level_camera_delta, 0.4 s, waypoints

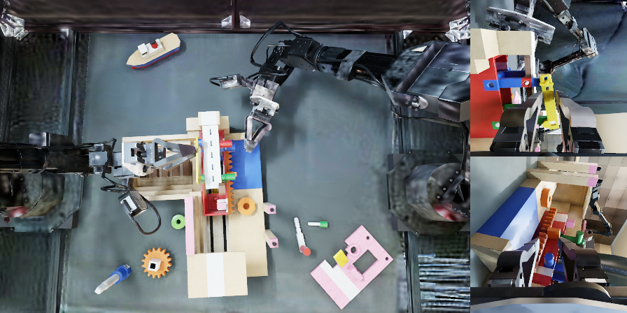R 34 615 105, -39 24 -89, 1 -97 -26, 26. L -84 535 74, 100 -2 6, -2 -100 1, 15. Camera 699, 0 99 12, 100 0 0

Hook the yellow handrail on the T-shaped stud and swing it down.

R500500500500500500501 L496507499505506503485
